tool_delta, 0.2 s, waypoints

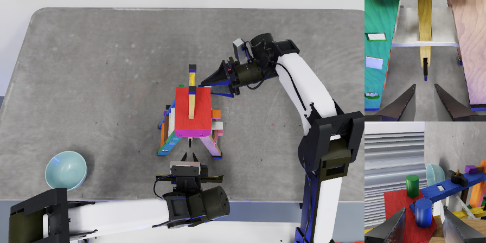R 64 636 389, -95 27 -18, 27 96 -1, 32. L 19 723 221, 3 49 87, 100 0 -3, 16. Camera 839, 0 91 41, 100 0 0

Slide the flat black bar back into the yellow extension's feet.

R501501504500500500501 L500500499500500500502
